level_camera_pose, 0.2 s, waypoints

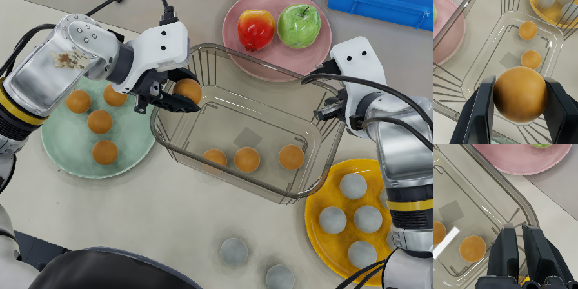R 164 577 290, -23 81 54, 92 1 38, 7. L -29 541 286, 75 66 -1, 2 -4 -100, 34. Camera 695, 0 93 37, 100 0 0
R541644323477581554592501538007 L493635322575566499502496400034

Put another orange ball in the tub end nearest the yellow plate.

R541644323476581554592501538000 L498638321574568500502497400023
